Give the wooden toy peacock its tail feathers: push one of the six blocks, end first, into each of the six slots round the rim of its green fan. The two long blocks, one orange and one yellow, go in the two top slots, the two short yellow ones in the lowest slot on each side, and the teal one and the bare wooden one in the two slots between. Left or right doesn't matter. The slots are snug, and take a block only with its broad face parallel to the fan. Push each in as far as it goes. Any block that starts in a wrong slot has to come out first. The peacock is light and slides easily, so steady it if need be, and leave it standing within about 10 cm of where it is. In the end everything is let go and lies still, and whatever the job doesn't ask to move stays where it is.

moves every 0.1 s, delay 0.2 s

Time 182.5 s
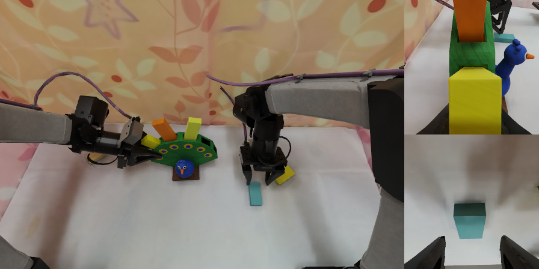C558 R539635291501589454600499499046 L475622309595533498501492400027

R496497495496501502500
R496496495496501502500
R496496495496501502500
R497497495496501502500
R498497496496501501500
R499498496496501500500
R500499496
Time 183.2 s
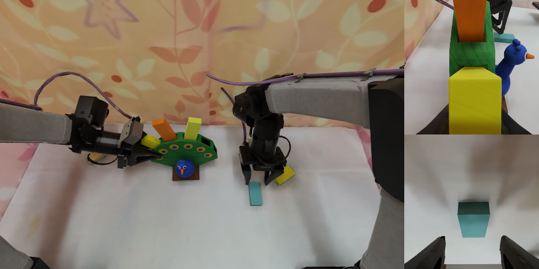C558 R538634290499588453600501499046 L475622309595533498501492400027

R501500497
R502500498
hold
hold
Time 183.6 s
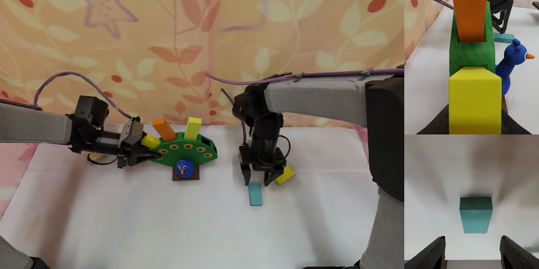C558 R537634290499587451600500498046 L475622309595533498501492400027

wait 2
R501503499
R502506497500499500500
R502511497
R502514498
R500515500
R500514502
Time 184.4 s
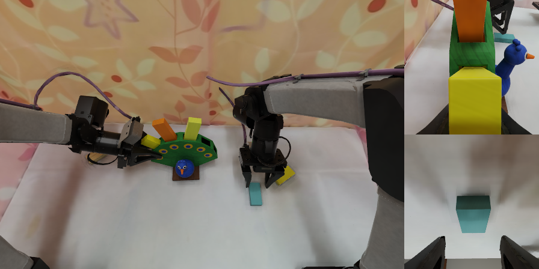C558 R538635288500586449600500498046 L475622309595533498501492400027

R499512502
R499512502
R500512502
R500511502
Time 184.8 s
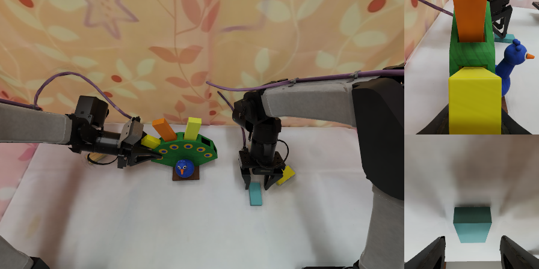C558 R538638289499586449600500499046 L475622309595533498501492400027

R500509501
R500506502
R500505501
R500504501
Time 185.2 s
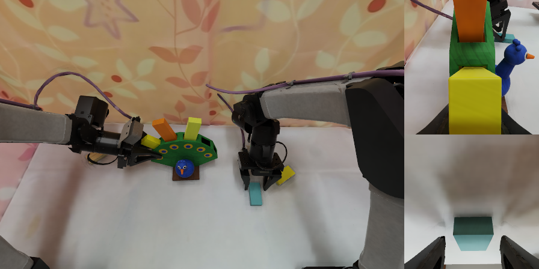C558 R538640289499586449600500499046 L475622309595533498501492400027

R500504501
R500503501
R500502501
hold
